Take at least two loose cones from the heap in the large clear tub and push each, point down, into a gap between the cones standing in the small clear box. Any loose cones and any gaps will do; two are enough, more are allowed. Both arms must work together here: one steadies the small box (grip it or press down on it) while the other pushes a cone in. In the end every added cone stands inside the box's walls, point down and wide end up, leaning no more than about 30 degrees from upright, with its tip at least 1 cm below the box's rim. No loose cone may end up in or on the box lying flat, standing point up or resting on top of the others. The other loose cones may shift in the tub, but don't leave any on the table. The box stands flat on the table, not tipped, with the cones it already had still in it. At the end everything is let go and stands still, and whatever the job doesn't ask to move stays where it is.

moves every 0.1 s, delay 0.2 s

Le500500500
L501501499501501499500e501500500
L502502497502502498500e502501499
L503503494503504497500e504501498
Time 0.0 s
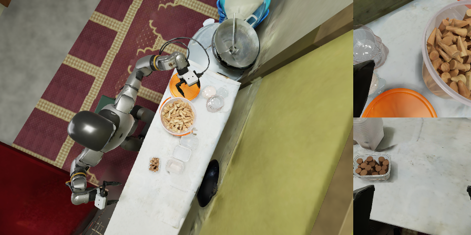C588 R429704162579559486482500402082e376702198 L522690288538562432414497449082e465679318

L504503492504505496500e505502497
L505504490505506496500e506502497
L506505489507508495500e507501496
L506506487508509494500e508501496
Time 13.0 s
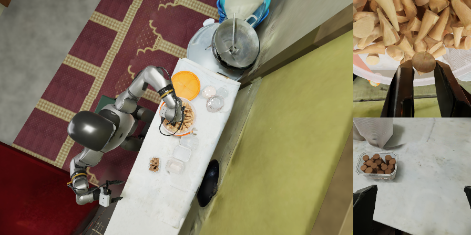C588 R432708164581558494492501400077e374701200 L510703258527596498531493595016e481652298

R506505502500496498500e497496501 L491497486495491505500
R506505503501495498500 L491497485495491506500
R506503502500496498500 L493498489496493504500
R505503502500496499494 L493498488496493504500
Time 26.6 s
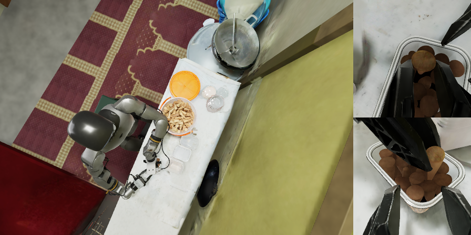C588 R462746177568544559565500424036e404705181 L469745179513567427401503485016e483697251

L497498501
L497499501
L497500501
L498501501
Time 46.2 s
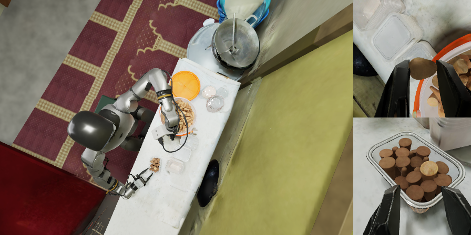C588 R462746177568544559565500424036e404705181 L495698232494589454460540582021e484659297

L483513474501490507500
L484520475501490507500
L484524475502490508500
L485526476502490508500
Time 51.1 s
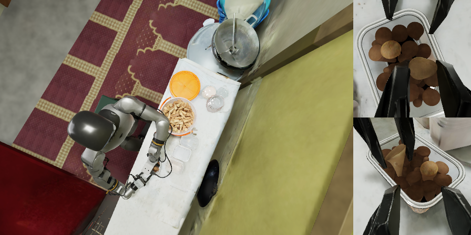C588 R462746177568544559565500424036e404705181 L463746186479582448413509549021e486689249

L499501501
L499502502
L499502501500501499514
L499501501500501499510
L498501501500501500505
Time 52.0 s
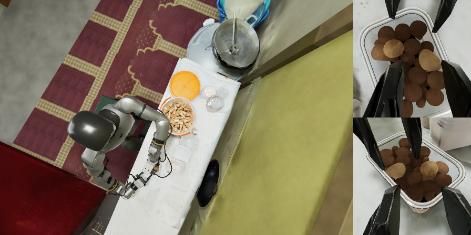C588 R462746177568544559565500424036e404705181 L464746186480582447414511549031e485689249

L497501502
L497501502
L497501502
L497501501
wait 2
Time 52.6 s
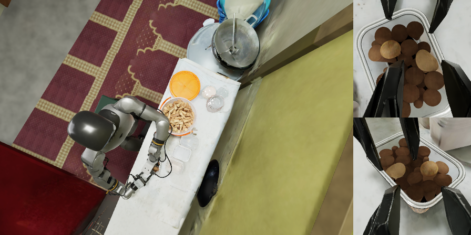C588 R462746177568544559565500424036e404705181 L463746186479582447414510550031e486689249

hold
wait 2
L502495502
L502489504
L502484504
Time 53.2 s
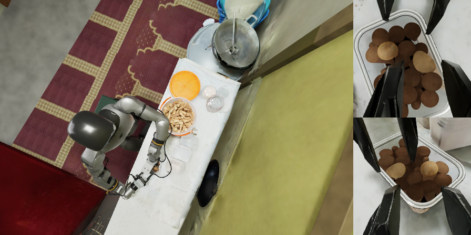C588 R462746177568544559565500424036e404705181 L463746186478582448414510551031e486688249

L501479501
L499482500
R501498500 L500483501499500500524
R501495500 L500481500498500500524
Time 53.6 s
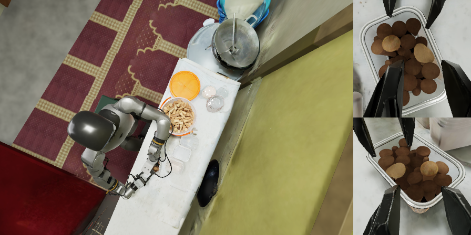C588 R462746177568544559565500424036e404705181 L464742188479583449414509550031e487686250

R500493501 L502479500498500500513
R500492500 L501479500
R502490499 L501479501
R504488498 L501479501
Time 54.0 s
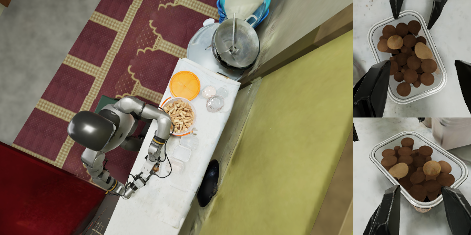C588 R461746178567545559566502425036e403705181 L464737189479583448414510550054e489683251

R504488498 L501481500
R502481495500500497517e493488492 L501474501499500500519
R499473492500500497517e488483490 L502466503499500500519
R496470492500500497530 L502468503499500500518
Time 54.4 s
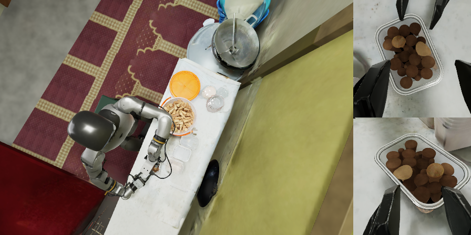C588 R460744178566546560566503425040e401703180 L465732190479583449414510550059e490679252

R497472494501500496522 L500476502499500501509
R500477494500501496520 L499486500498500501505
R503482494500501496510 L500491499
R503487495500501497505 L500493498
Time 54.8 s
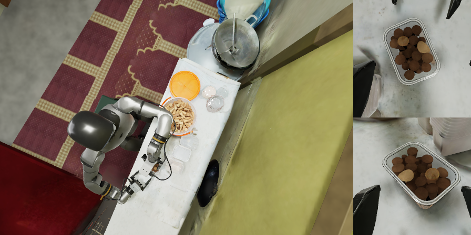C588 R457737176566546560566504425074e396698178 L466723192479583449414509550081e491674254

R503488495499501497500 L501494497
R503488495499500497500 L501495497
R504490496499500496500 L501495497
R504491496499501496500 L501495497
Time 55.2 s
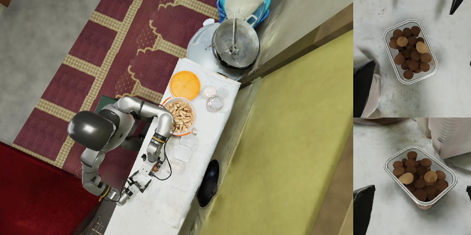C588 R457735175566545560566504425081e395697177 L466723192479583449414509551081e491673254

R505491496499501496500 L501495497
R505492497499501496500 L501495497
R504492496499501497500 L501495498
R504492496499501497500 L501496498
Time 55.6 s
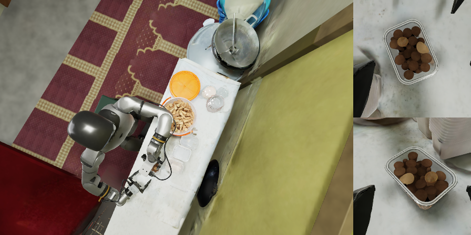C588 R457735175566545560566504425081e395697177 L466723192479583448414509550081e491673254

R504492497499500497500 L501496498
R504492496499501497500 L500496498
R504492496499501497500 L500496498
R504492496499501497500 L500496498
R504492496498500496500 L501496498
R504492496498500496500 L501496498
R504493496498501497500 L500497498
R504493496499501497500 L500497498
R504493497499501497500 L500497498
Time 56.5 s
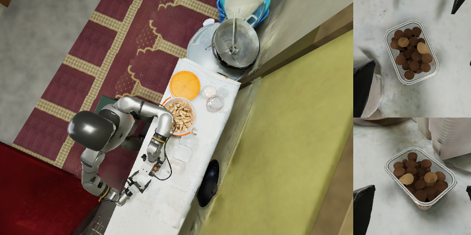C588 R457735175566545560566504425081e395697177 L466722192479583448414510550081e491673254

R504493496499501497500 L500497498
R504493496499501497500 L500497498
R504492497499500497500 L500498499
R504493496499500497500 L500499499
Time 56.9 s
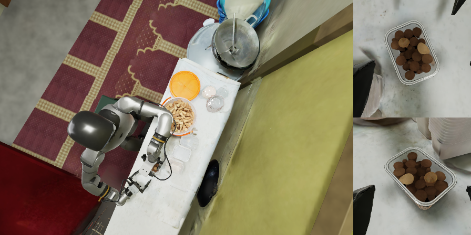C588 R457735175566545560566504425081e395697177 L466722192479583448414510550081e491673254

R504493496499501497500
R505493496499501497500
R505492497499500496500
R505492497499500497500
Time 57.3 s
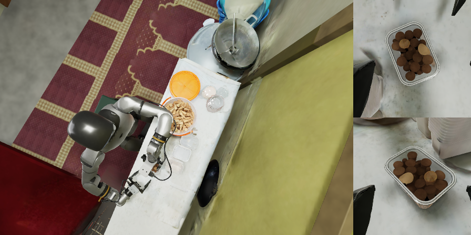C588 R457735175566545560566504425081e395697177 L466722191479582447414510550081e491673254

R505492497499501497500
R505492497499501496500
R504492497499500496500
R504493497499501497500
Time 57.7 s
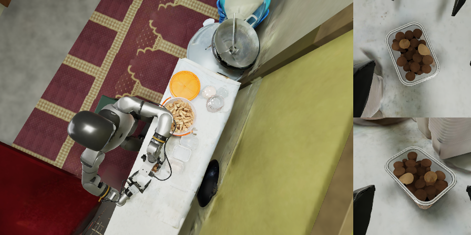C588 R457735175566545560566504425081e395697177 L466722191479582447414510550081e491673254

R504493497499501497500
R505492497499501497500
R504492496499500497500
R504492496499500497500
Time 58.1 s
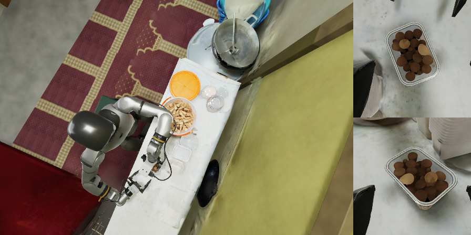C588 R457735175566545560566504425081e395697177 L466722191479582447414510550081e491673254

R504492496498501497500
R505492497498501496500
R505492497499501496500
R504493496499500497500
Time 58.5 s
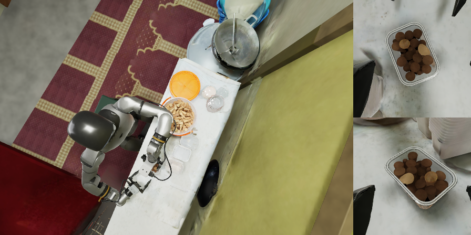C588 R457735175566545560566504425081e395697177 L466722191479582447414510550081e491673254

R504493496499500497500
R505492497499500496500
R505493497499501496500
R505492497499501496500
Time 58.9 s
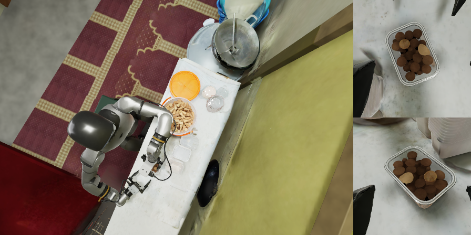C588 R457735175566546560566504425081e395697177 L466722191479582447414510550081e491673254

R505493497499501496500
R505493498499500497500
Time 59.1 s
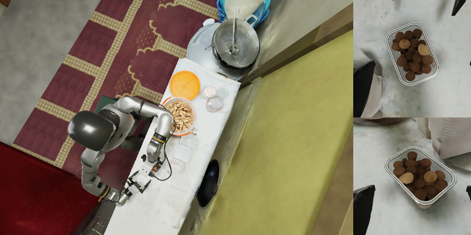C588 R457735175566545560566504425081e395697177 L466722191479582447414510550081e491673254

done
